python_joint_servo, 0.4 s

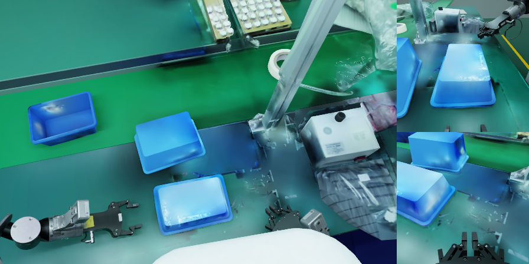R joints -71 26 3 -124 10 -14 8, 208 -195 49, 83 39 -41, 42 -91 0, 8. L joints -2 60 36 -88 -30 -19 -59, 282 170 18, 2 -89 -45, -100 -2 0, 51. Camera 107 28 833, 43 -10 -90, -22 -97 0
right.servo_j([-1.234, 0.455, 0.056, -2.168, 0.183, -0.241, 0.135])
right.gripper.move(0.008)
left.servo_j([-0.033, 1.052, 0.635, -1.532, -0.524, -0.326, -1.034])
left.gripper.move(0.051)

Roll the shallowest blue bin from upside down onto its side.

right.servo_j([-1.235, 0.455, 0.056, -2.170, 0.183, -0.241, 0.135])
right.gripper.move(0.044)
left.servo_j([-0.059, 1.022, 0.650, -1.572, -0.495, -0.269, -1.020])
left.gripper.move(0.066)
